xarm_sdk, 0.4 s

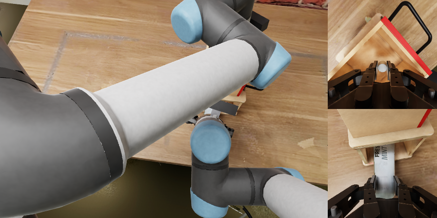R 425 -97 66, 50 -10 -86, -20 -98 0, 33. L 554 -117 161, -11 -12 -99, -67 -72 17, 17. Camera 143 -2 745, 41 7 -91, 15 -99 -1
right.set_servo_cartesian([425.1, -96.5, 65.7, -180.0, -30.6, -11.6])
right.set_gripper_position(333)
left.set_servo_cartesian([553.6, -116.9, 161.4, 170.3, -0.1, -43.1])
left.set_gripper_position(174)

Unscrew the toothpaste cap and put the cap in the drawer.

right.set_servo_cartesian([445.2, -108.3, 51.8, -180.2, -33.6, -5.9])
right.set_gripper_position(0)
left.set_servo_cartesian([554.4, -116.1, 152.3, 170.2, -0.1, -43.1])
left.set_gripper_position(2)
